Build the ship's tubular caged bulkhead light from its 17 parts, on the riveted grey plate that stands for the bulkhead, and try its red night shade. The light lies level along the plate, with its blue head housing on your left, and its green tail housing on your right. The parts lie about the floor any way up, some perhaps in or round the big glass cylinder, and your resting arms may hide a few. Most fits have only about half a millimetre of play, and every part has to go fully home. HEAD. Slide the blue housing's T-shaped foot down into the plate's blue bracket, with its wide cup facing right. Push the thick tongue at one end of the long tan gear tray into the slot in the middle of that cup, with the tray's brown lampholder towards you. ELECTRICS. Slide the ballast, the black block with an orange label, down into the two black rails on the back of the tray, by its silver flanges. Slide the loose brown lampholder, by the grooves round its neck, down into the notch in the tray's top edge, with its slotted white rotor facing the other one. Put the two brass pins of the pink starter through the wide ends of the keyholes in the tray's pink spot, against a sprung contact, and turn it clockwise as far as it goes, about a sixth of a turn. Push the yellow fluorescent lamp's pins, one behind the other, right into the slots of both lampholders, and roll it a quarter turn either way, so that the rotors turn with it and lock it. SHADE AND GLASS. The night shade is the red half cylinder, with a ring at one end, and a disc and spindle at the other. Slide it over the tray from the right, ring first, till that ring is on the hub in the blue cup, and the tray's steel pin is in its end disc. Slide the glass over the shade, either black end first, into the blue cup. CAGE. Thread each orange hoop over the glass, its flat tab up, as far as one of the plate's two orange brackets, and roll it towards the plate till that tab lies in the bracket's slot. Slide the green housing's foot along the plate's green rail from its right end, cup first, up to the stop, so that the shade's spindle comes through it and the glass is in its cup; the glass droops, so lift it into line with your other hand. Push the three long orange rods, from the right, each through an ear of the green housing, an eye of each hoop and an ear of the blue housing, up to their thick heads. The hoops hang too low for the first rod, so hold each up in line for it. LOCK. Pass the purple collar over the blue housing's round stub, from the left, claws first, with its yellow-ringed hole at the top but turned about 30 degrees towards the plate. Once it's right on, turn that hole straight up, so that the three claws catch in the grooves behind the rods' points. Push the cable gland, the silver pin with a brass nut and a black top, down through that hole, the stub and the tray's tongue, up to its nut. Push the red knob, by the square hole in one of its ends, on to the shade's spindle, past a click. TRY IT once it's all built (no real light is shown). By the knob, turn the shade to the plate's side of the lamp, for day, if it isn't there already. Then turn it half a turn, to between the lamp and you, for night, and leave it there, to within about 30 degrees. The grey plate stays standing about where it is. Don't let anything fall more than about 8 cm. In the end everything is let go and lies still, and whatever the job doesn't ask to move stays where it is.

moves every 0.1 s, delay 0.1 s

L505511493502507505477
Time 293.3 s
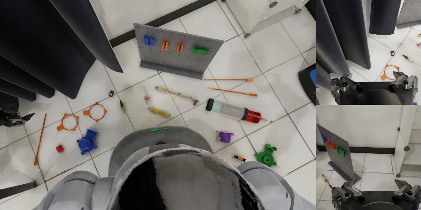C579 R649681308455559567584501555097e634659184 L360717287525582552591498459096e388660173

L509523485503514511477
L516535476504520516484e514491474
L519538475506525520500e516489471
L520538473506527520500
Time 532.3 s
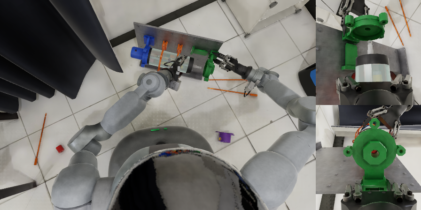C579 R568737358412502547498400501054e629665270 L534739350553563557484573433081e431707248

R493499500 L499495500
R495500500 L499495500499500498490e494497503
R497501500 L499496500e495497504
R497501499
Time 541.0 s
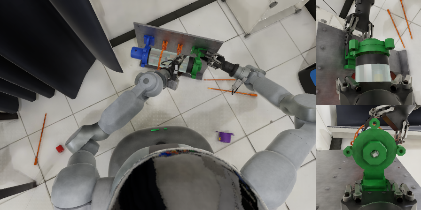C579 R553737361412502547498400501054e627666273 L534738350554562556486573433081e430707248

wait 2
L501501501
hold
R497500500
R497500500
R496500500
R496500500
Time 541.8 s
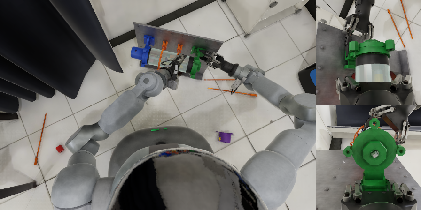C579 R552737361412502547498400501054e626666273 L534738350554562556486573433081e430707248

R496500500
R496500500
R495500501 Le496497504
R494500501 Le496497504
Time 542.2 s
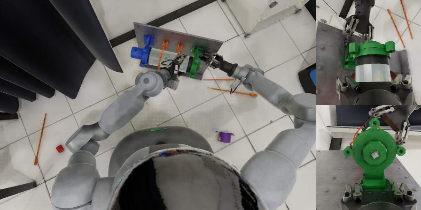C579 R551737362412502547498400501054e626666273 L534738350554562556486573433081e430707249

R495500500
R496499500
hold
hold
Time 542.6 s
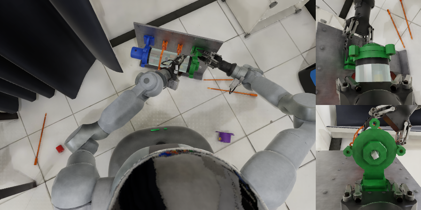C579 R550737362412502547498400501054e626666274 L534738350555562556486573433081e429706249

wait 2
R497500500
R495500501
R493500501
R493499500
R495499500
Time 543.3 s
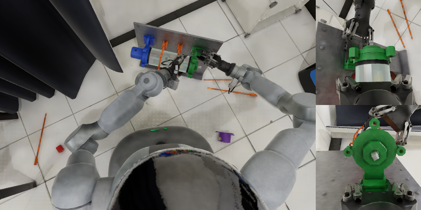C579 R549737362412502547498400501054e626666274 L534738350554562556486573433081e429706249

R497500499
R497500499
R496499499
R496499499
R497500499
R497500499
R496499499
R496499499
R497500499
R497500499
R496499499
R496499499
R497500499500499500516 L500500500500500501516
R497500499500499500516 L500500500500500501516
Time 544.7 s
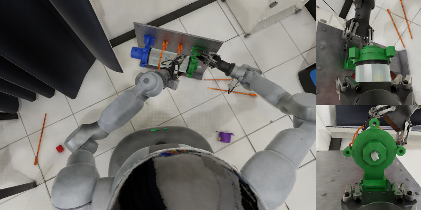C579 R549737362412502547498400501055e626666274 L534738350554563556486573433082e429706249

R497500500500499500514 L500500500501500500513
R506501503500501499505 L499504498
R507501503 L498505497
R505501502 L498503499
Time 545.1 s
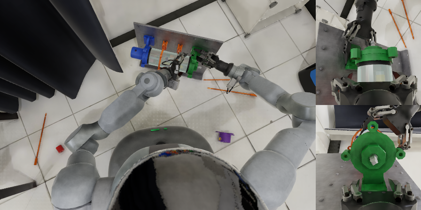C579 R546737361411501546499400501069e625666274 L534737351554562557486573434095e429706249

R504501501 L499502499
R512500495 L493494492
R521500489 L487486486
R527503484 L484479484
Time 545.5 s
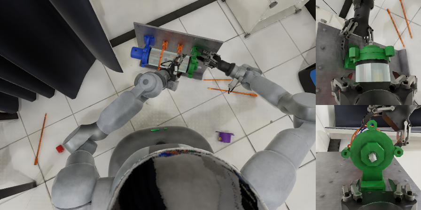C579 R550736361411501546499400500069e626665273 L532737348554563556485573433095e427706248

R527505482 L484476483
R533509480496502498500 L493482471495502498500
R538513479494504497500 L503488459489504496500e500505485
R545521477489507495500 L513494451484505494500e510510484
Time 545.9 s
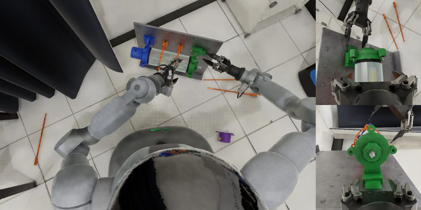C579 R562737355412503548497400502069e631662268 L528730338556565552485569429095e422705245

R548526477486510493500 L520499447480506493500
R551530475483513492460 L523502445475505492460
R552532475481514492460 L523504443472505491460
R552533474479515492465e518478466 L521504445469504490460
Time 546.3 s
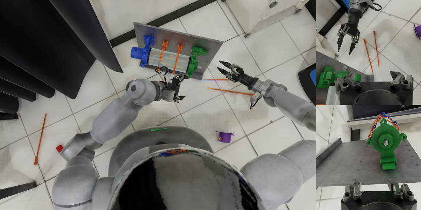C579 R582748348423524559489404524049e640654258 L537731314567570524485544412075e427708240

R552534475478517491483e515478467 L518505448467502491464
R551530478479517491493 L515503456468500491476
R549529480478517490500 L512503460467499491488e503502495
R549532480477518490500 L507502470467497492500e497500497
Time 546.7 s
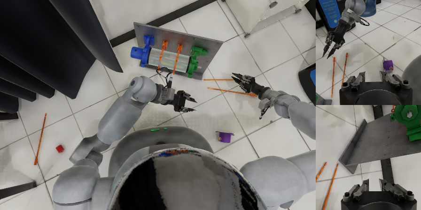C579 R607764339448559562485422561023e646645247 L547731290580558485485496401031e434711236

R548532480478518490500 L502504477468495494500
R547533479477517490500 L500501485467493493500
R547533480477517490500 L498500490466491493500e500502486
R547533483478517490500 L493500503467488494500e458484514
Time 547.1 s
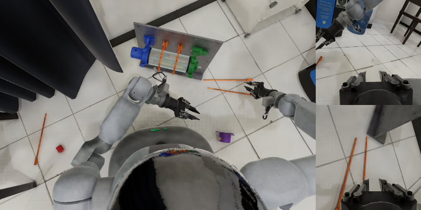C579 R628778331476585547494450586023e647643245 L548729282589535470489452413031e431711234

R546534485479517490500 L489504509469487495500
R540531488482515491500e492522515 L483507518468486497500e449474523
R535528490484513493500e490525516 L481510524468485498500e461478514
R527522494488510495500 L480511532474484499500
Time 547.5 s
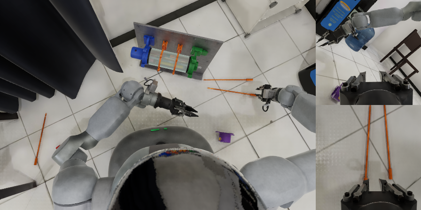C579 R645790326496596527508474596023e645647250 L544728286596515475496423436031e418705237

R521517497491507496500 L481511533478485500500
R509511497495503498500 L479510541477483499500e481488504
R502504501 L475513551477481500500
R499501500 L473516556480481501500
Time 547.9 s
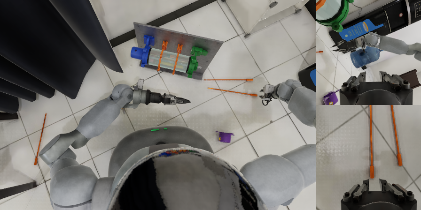C579 R652795325503599517516483597023e642653255 L534731304600505500505404471031e409700239

L473515558481481501500e492494503
R498501499 L475516554485483502500e494494505
R498502499 L478515547489486502500
R498501499 L483512537491489501500
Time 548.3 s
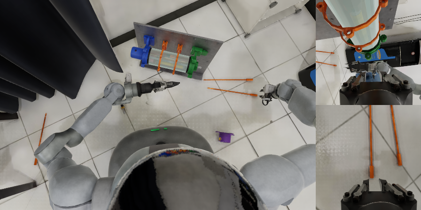C579 R652795325503599517516483597023e642653255 L525735323598507521509401494031e407698240

L486509531493491501500
L493505515496495500500e496494508
L498502504e494493508
L500503499
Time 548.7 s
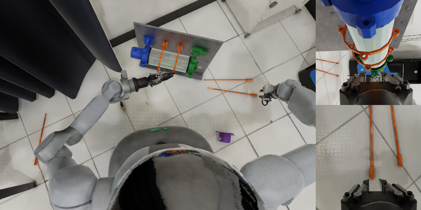C579 R652796325502599517516483597023e642653255 L521737333595509530509400503031e407697241

hold
hold
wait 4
R500514502
R500528504
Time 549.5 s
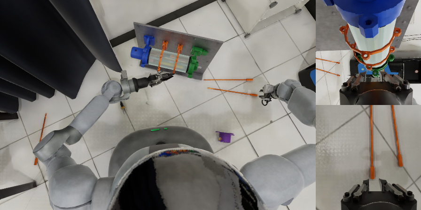C579 R652796325503599517515483597023e641654255 L521738333595510530509400503031e406697242

R497533504
R498530505
R500524505
R499519503
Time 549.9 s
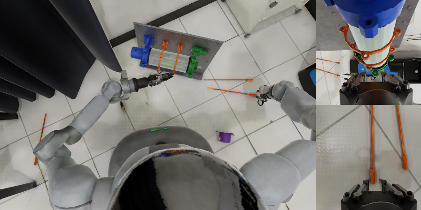C579 R652807327503599516515483597023e636662260 L521738333595510530509400503031e406697242

R499514503
R499511502
R499509502
R499507501
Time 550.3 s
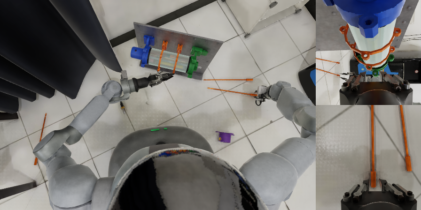C579 R652812328503599516515483597023e632667263 L521738333595510530509400503031e406697242

R498504501501501500477
R498502500501501500477
R498502500500500501487
R498501500500500501489
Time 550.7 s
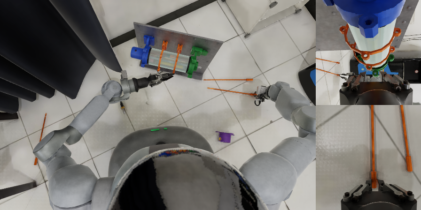C579 R652813328503599517515483597012e631669263 L521738333595510530509400503031e406697242

R498501500500500500489
R498501500500500500489
hold
hold
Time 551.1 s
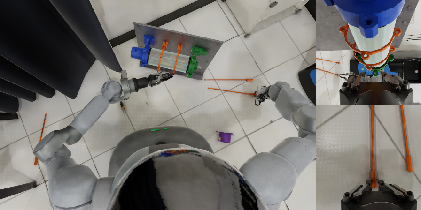C579 R652813328503599517516483597012e632667263 L521738333595510530509400503031e406697242

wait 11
R499488500
R499475500
R500455496493503499490
R501444489486506497490
R490442489480509497490
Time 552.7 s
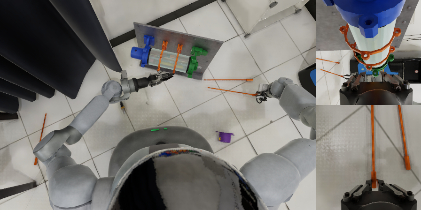C579 R650802325505600508518491598012e636660262 L521738333595510530509400503031e406697242

R484447481473511497490
R479446485475509498490
R478445489478507498490e492491520
R480443489485505500490e501485507
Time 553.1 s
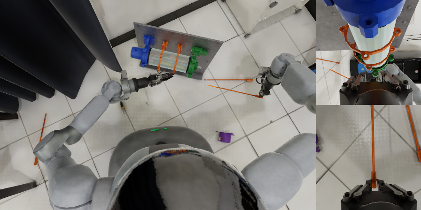C579 R644779317509595470532526591012e636651268 L521738333595510530509400503031e406697242

R478443495492504502490
R484440493499501503490
R486441492504499504490
R484442493514497506490
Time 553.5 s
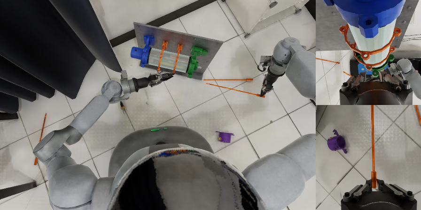C579 R634753314504592461533535587012e641641261 L521738333595510530509400503031e406697242

R480444497523494507490
R472459498521495506490
R463475503517496505490
R465489505509498503490
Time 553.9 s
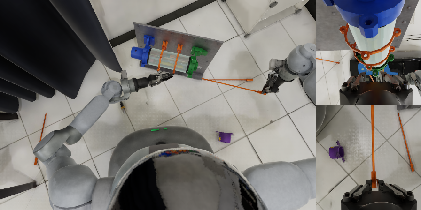C579 R624738314498599486525514596012e648633243 L521738333595510530509400503031e406697242

R474494505
R487497505
R495498504
R501498502
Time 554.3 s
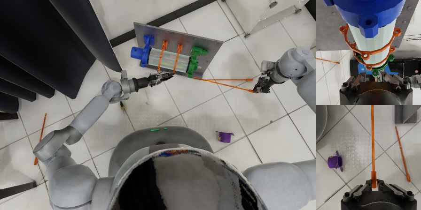C579 R615736314496599491523510597012e649632241 L521738333595510530509400503031e406697242

R501498502
R501498501
R501498501
R501498501
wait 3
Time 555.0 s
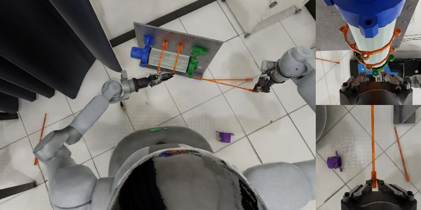C579 R615736315496600491524509597012e649632241 L521738333595510530509400503031e406697242

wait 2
R499501500 L502500503
R497501500 L504501506
R496501501 L505501507e499493516
R495501501 L505502507e496490518
R495501501 L501499503
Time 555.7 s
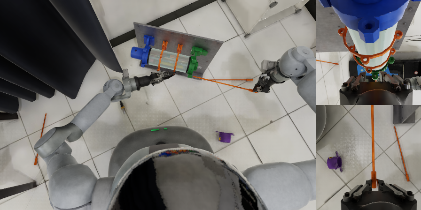C579 R615736315496600491524509597012e649632241 L523738335595509530509400503031e406696245

R495501501 L499494500
R495501501 L499492499e489488508
R495501501 L500490500e488486511
R494501502 L500495498
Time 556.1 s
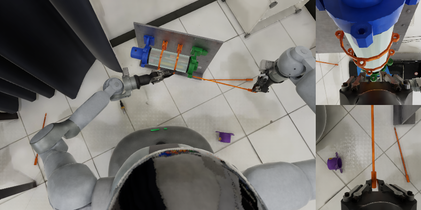C579 R614736315496600491524509597012e648633242 L522736336595510531509400503031e404692249

R493501502 L501498498
R495500501
R497500501 Le496494505
R498501501 Le496494505
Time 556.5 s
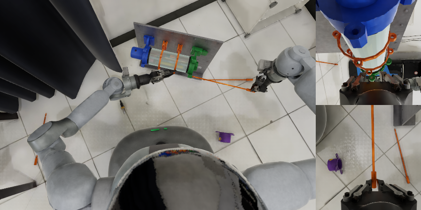C579 R612736315496600491524510597012e648633242 L523735336595510530509400503031e403691250

hold
hold
hold
hold
hold
